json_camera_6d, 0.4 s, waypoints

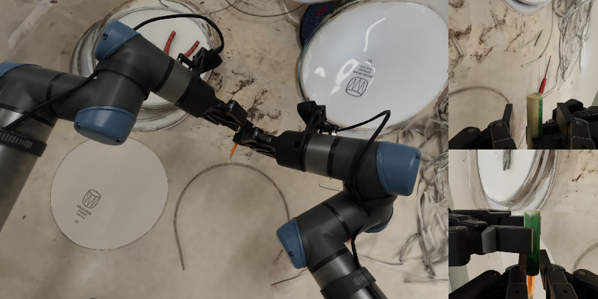R 39 -24 520, -73 -18 66, 58 35 73, 15. L 43 -56 525, 74 38 55, 57 8 -82, 46. Camera 794, -1 -17 -99
{"right": {"position": [0.039, -0.024, 0.520], "rotation": [0.364, -0.919, 0.151, 0.581, 0.350, 0.735], "gripper": 0.015}, "left": {"position": [0.043, -0.056, 0.525], "rotation": [0.356, -0.920, 0.163, 0.570, 0.076, -0.818], "gripper": 0.046}}

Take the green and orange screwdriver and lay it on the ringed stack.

{"right": {"position": [0.039, -0.024, 0.520], "rotation": [0.365, -0.919, 0.151, 0.580, 0.351, 0.735], "gripper": 0.000}, "left": {"position": [0.043, -0.055, 0.526], "rotation": [0.356, -0.920, 0.165, 0.570, 0.074, -0.818], "gripper": 0.006}}
